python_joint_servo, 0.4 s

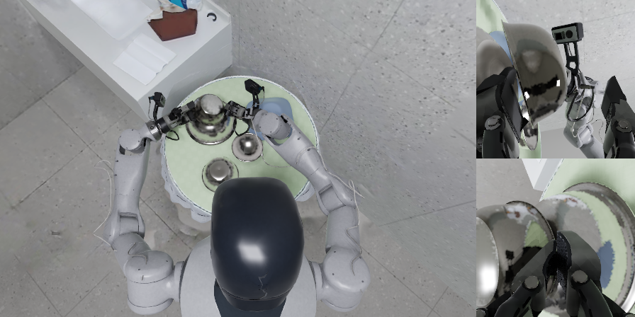R joints -23 -74 32 -70 19 25 25, 618 68 82, 57 71 -42, 11 -58 -81, 0. L joints 49 -58 -73 -69 -37 -7 -56, 579 184 146, 51 -86 8, -17 -1 99, 71. Camera 43 14 1142, 32 1 -95, 0 -100 -1
right.servo_j([-0.407, -1.286, 0.565, -1.224, 0.336, 0.438, 0.435])
right.gripper.move(0.000)
left.servo_j([0.864, -1.010, -1.267, -1.201, -0.642, -0.118, -0.984])
left.gripper.move(0.071)

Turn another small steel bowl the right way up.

right.servo_j([-0.402, -1.291, 0.567, -1.226, 0.336, 0.446, 0.433])
left.servo_j([0.870, -1.019, -1.282, -1.207, -0.665, -0.106, -0.979])
left.gripper.move(0.059)
